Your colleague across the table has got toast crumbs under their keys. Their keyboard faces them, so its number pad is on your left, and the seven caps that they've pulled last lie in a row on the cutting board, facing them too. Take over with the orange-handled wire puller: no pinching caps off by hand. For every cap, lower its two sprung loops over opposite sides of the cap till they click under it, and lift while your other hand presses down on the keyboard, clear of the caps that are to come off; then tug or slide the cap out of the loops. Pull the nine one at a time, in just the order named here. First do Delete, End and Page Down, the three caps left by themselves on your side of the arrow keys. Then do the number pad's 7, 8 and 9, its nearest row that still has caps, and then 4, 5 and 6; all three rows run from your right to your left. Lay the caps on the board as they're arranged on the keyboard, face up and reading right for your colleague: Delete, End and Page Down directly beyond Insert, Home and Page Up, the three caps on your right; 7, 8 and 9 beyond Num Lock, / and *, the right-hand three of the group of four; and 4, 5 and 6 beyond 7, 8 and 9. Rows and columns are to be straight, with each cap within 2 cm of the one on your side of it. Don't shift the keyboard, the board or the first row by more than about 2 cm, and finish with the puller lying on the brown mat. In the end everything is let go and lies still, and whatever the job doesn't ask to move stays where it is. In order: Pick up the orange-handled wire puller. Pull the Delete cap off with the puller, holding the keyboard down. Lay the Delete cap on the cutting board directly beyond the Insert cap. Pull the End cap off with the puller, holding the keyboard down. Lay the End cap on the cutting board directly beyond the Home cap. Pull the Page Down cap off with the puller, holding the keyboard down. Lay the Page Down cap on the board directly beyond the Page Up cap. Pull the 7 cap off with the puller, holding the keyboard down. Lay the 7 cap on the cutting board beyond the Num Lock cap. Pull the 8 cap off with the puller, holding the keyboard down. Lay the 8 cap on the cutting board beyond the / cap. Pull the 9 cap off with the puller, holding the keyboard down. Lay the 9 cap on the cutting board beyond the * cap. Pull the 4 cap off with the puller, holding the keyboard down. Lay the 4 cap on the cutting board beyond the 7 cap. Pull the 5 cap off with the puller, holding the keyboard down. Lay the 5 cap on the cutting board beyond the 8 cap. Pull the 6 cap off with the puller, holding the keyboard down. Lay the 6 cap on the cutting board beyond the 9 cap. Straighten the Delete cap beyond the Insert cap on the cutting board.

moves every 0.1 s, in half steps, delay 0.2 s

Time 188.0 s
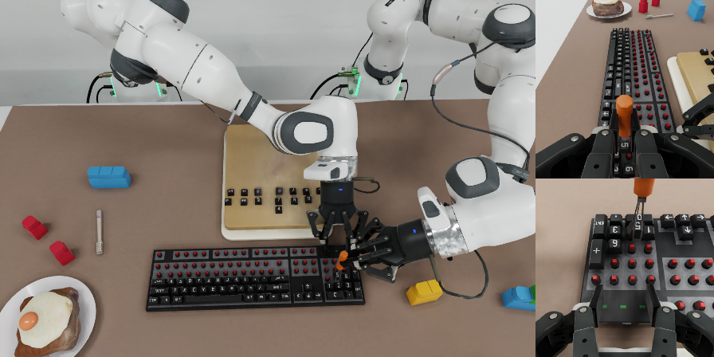C554 R542709346504566425400501496056e435633440 L538685333414551496497502600013e639644448

R489452487 L508482543506498495490
R487454484 L507484541508498494490
R488462490 L508486534507498492490
R489468492 L507486528507496492490
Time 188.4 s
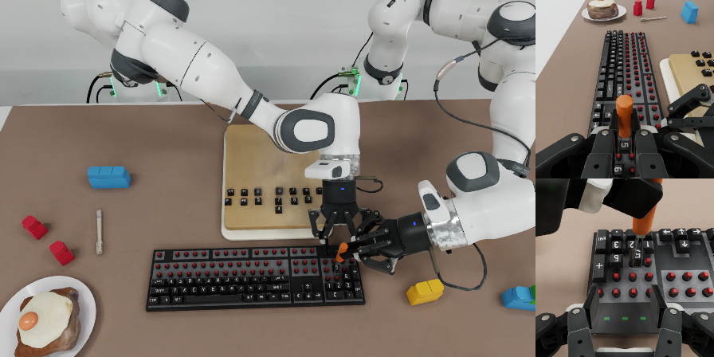C554 R542705344504566425400501496055e435632440 L538685337414550497498502600013e642644449

R491474491506498504500 L506486521507496492490
R490478489506498504500 L508486521506496490490
R491480487505498502500 L508486521506496490490
R494484492 L509486518506496490490
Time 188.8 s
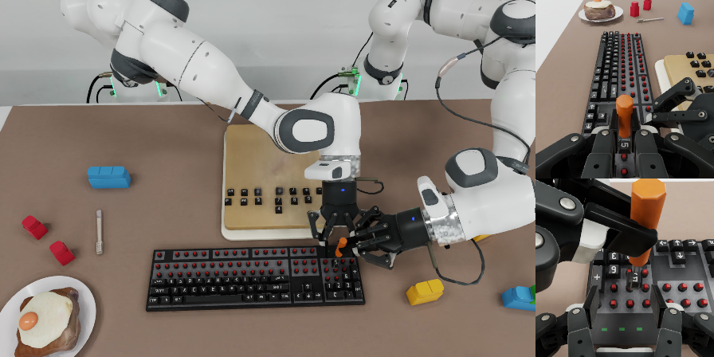C554 R541703341503566425400500496055e435633440 L537684339413550497498502600013e643643451

R496486493 L511488517506496490490
R499486494505498502500 L512488514507496492490
R500486496505498502500 L511490513505496493490
R502486499504498500500 L511490513505496493490
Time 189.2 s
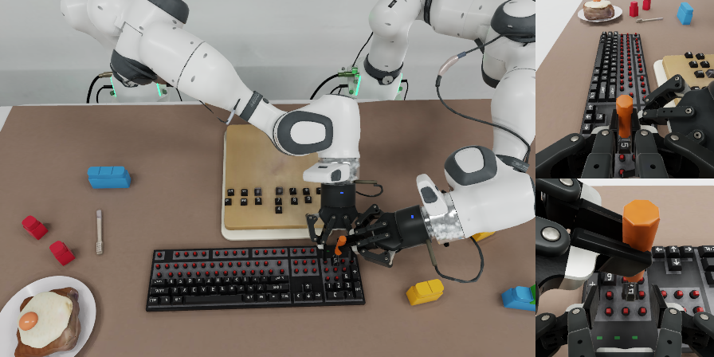C554 R540703339503566425400500497055e435633440 L537684340414550497498502600013e644642451

R504484503504498500500 L508490512505498493490
R505484506504498500500 L506490508504498494490
R505482506504498500500 L504494504
R505482506504498500500
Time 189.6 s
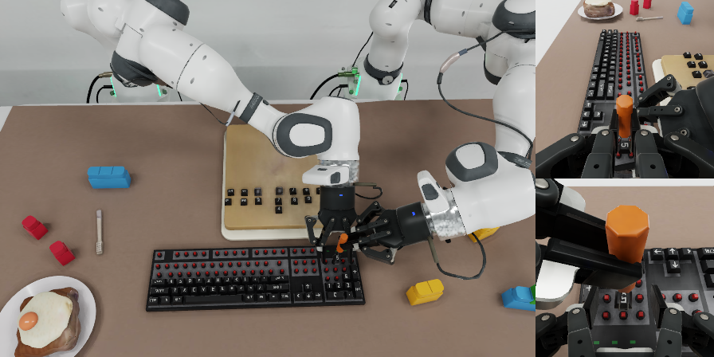C554 R540703339502566425400500497055e435634440 L538683341415553497496500600013e644640452

R504484504
R499488503 L497504499
R496494502 L497502499
R494498501 L496500497
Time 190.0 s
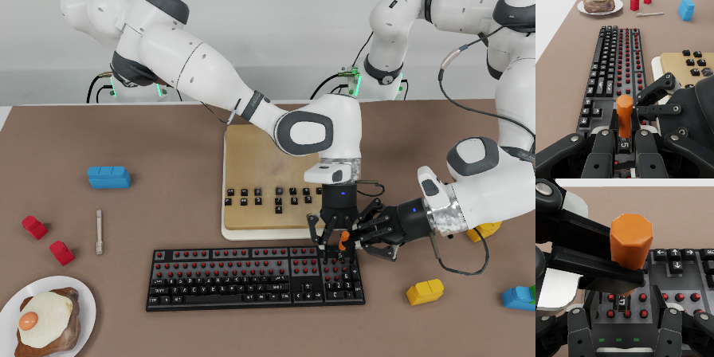C554 R541701339503567426400500496055e435634440 L539683341416554497496499600013e644638453

R494498501 L496498497
R494498501 L496498497
R495498503 L496498497
R496498502 L496498497
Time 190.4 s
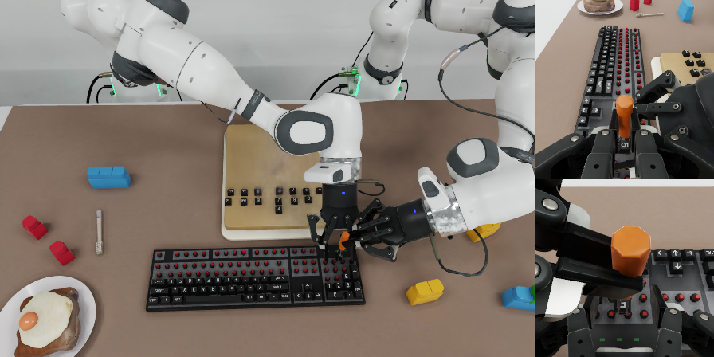C554 R541701339503567426400500496055e435634440 L539683341416554497495498600013e644638453

R497498504 L496498497
L496498497
L496498497
L496498497
